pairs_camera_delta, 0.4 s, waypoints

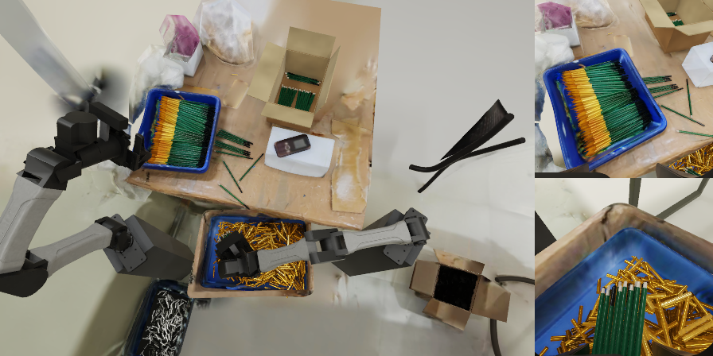R -135 292 1164, -47 -27 84, 79 -56 26, 68. L -364 -77 816, 38 -36 85, 86 49 -18, 74. Camera 1000, 1 -36 -93

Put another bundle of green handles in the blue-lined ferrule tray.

R: position x=-13 y=-8 z=-29 rotation rx=-0.7 ry=-2.9 rz=+0.7 grip=+1 | L: position x=+0 y=+0 z=+0 rotation rx=+0.1 ry=+0.0 rz=+0.0 grip=+1
